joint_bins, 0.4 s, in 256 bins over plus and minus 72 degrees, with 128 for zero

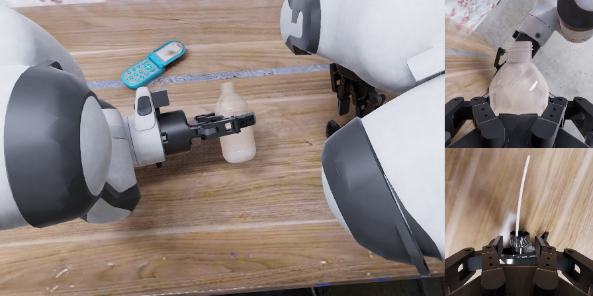R joints 39 45 -42 -100 28 118 10, 600 -235 54, -24 -7 -97, -91 -33 25, 43. L joints -2 40 -1 -117 -101 95 66, 565 -21 121, 16 -99 0, -67 -11 73, 45. Camera 88 68 789, 53 -5 -85, -10 -100 0

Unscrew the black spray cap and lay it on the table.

128 126 127 129 127 126 129 129 129 128 127 128 129 129 105 15
